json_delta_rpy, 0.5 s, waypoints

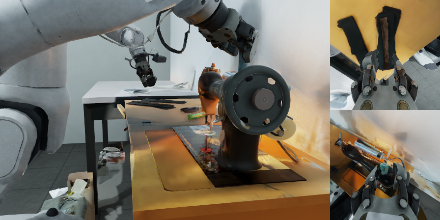R 466 -280 239, 75 46 -47, 52 -85 1, 37. L 347 476 101, 28 -27 -92, -69 -72 0, 36. Camera 215 -792 222, 16 97 -19, 99 -17 0

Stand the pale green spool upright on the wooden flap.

{"right": {"position": {"x": 4.6, "y": 3.3, "z": -4.0}, "rotation": {"roll": 0.1, "pitch": 0.0, "yaw": 0.3}, "grip": 0.24}, "left": {"position": {"x": 0.0, "y": -0.9, "z": 0.7}, "rotation": {"roll": 0.1, "pitch": 0.1, "yaw": 0.2}}}
